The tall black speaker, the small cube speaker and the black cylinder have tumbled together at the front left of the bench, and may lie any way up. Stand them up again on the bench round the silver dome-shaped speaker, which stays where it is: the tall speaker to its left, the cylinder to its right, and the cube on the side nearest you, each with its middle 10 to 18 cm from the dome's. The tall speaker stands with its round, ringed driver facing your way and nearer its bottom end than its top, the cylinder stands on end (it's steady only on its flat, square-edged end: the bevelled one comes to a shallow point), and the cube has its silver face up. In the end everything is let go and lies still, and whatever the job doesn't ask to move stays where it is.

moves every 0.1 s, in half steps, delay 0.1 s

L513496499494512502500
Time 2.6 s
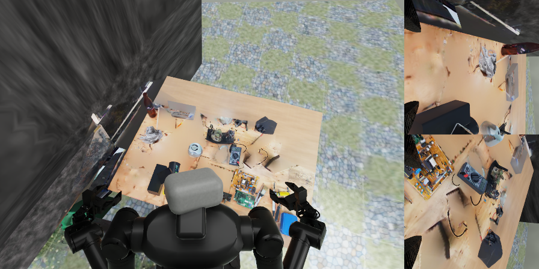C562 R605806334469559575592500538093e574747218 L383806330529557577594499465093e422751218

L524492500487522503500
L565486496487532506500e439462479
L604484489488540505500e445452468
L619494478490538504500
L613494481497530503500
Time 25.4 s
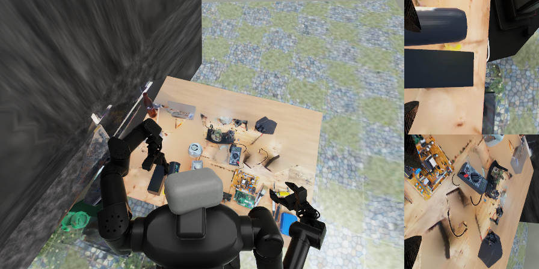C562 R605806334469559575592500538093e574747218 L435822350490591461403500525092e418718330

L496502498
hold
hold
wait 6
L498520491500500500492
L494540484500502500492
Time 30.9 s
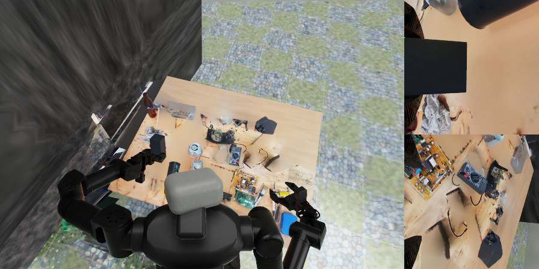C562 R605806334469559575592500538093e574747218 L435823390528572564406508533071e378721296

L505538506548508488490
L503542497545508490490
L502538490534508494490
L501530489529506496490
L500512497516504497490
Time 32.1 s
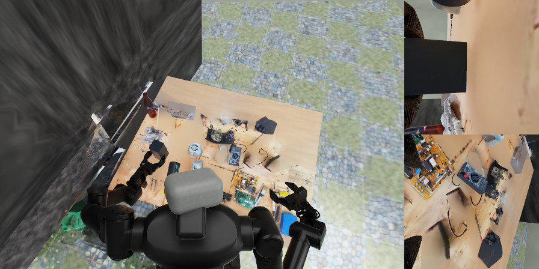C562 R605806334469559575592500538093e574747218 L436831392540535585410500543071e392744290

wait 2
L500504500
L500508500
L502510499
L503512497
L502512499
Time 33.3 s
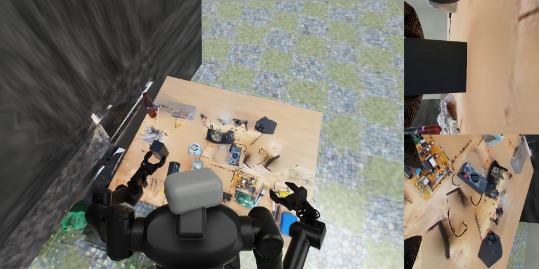C562 R605806334469559575592500538093e574747218 L436833393541534585410500543071e395747291

L500500500500500500490
hold
L502504499
L502504499
L500502497
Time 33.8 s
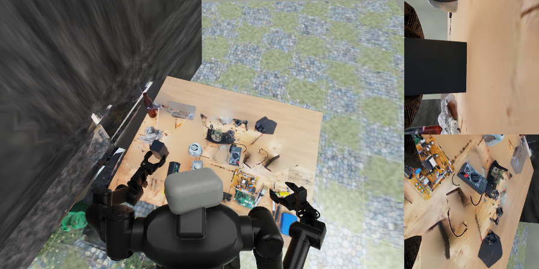C562 R605806334469559575592500538093e574747218 L436833393541533585410500543071e396747291

hold
hold
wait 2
L500502500500500500522
L500502500500500500522
L500502500500500500518
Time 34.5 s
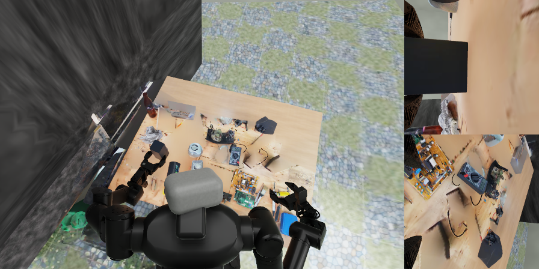C562 R605806334469559575592500538093e574747218 L436833393541533585410500543078e396747291

L500504497498500501509
L500504497
L500504497
hold
hold
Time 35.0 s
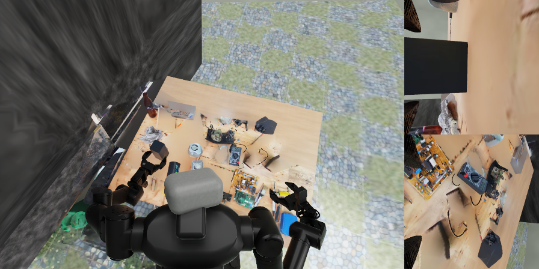C562 R605806334469559575592500538093e574747218 L436833393540533585410500543092e395746290

L492494478
L483484459
L472480437497498497500
L470476426495494494500
L487478437481478487500
L508480451470464478500
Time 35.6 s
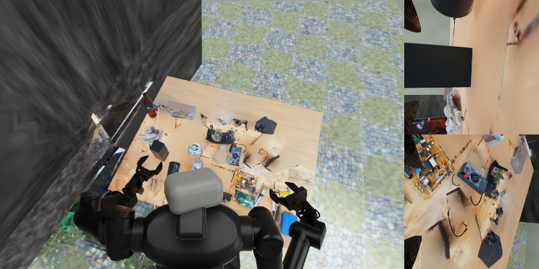C562 R605806334469559575592500538093e574747218 L430829381536536586407504537092e385740285

L532462470468462475500
L530456479467462478500
L531438496470462481500
L534438499469460482500
L536430514470460484500
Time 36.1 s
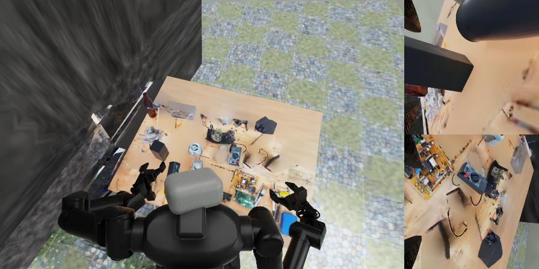C562 R605806334469559575592500538093e574747218 L433822374511558580403526495092e376729283

L537430518471460485500
L534430526473460487500e519512531
L536436527471458488500e531522542
L528440532472456490500
L529444536474456491500
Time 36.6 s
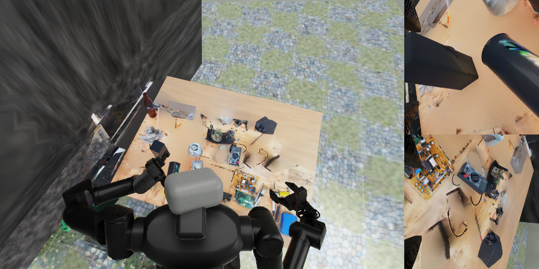C562 R605806334469559575592500538093e574747218 L439808376489581558418525449092e380729291

L516454537473454494500
L516462537475454495500
L508476533478456496500
L504486531479456497500
L488506529486470499500
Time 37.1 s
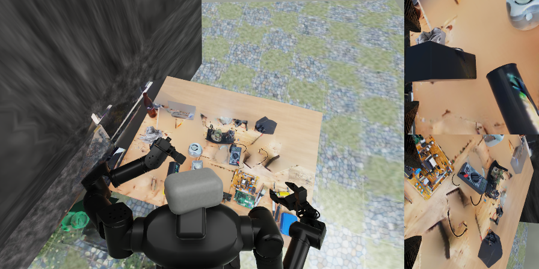C562 R605806334469559575592500538093e574747218 L441800383474592528447510416092e395734307

L482520531495486497500
L481518514497494500500
L494504505
hold
hold
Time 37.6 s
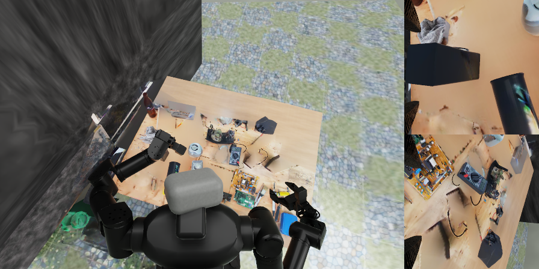C562 R605806334469559575592500538093e574747218 L438803387472594520457507410092e400735311

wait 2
L498526507
L493554514500502500500
L488564508
L484560506
L484556506
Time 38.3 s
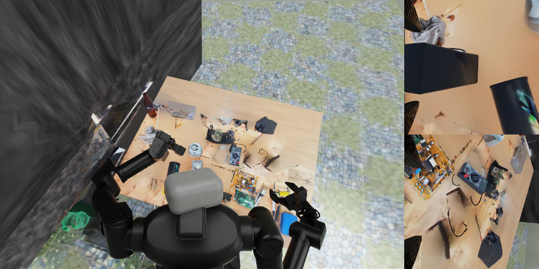C562 R605806334469559575592500538093e574747218 L437812390472594521456507411092e402736311

L483558504
L489544502497500500490
L492528499497500500491
L497512500500500500466
L500506497500500500470
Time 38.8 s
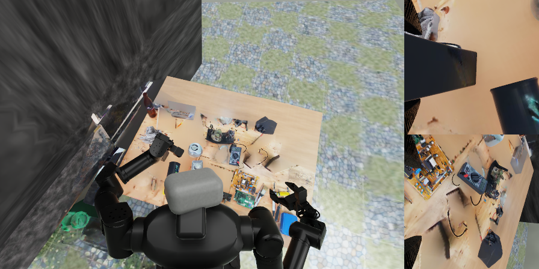C562 R605806334469559575592500538093e574747218 L434822392472594521456507411083e405738311

L502504499500500500478
L502502499500500500487
L502502499500500500487
L502502499500500500487
L502490499
L502476499
L500446503
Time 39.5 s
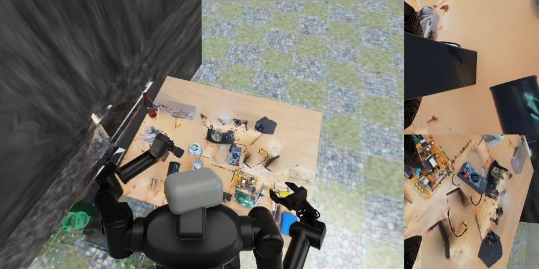C562 R605806334469559575592500538093e574747218 L434821391472594520455506411071e405738311

L498424507
L499444511
L501478510
L498496504
L497496503
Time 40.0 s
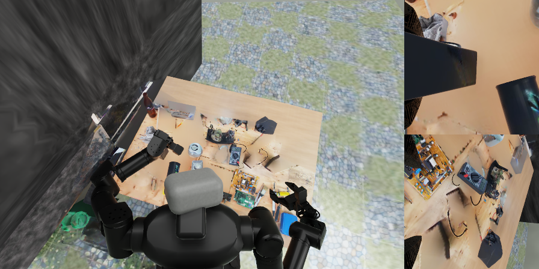C562 R605806334469559575592500538093e574747218 L434812391472594520455506411071e401735311

L497496503
L498496504
L500496503
L500496503
L500496503
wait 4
L501500502502512499490
L504498502505526496490
L506500500506538495490
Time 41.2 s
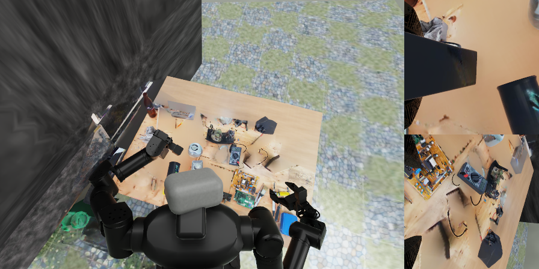C562 R605806334469559575592500538093e574747218 L435811392474594524450508414071e399734310

L510502499506546495490
L511502498506550498490
L514502498507552499490
L518500500507552499490
L518502500507552499490
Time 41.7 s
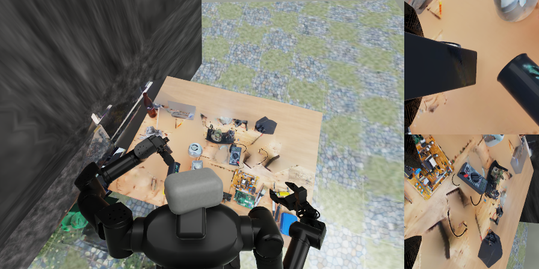C562 R605806334469559575592500538093e574747218 L439811393492592538418516445071e389729306

L520502501507552502490
L517504501505550503490
L523506502505552503490
L521506503507550505490e502492509
L521506500504550505490e508494512
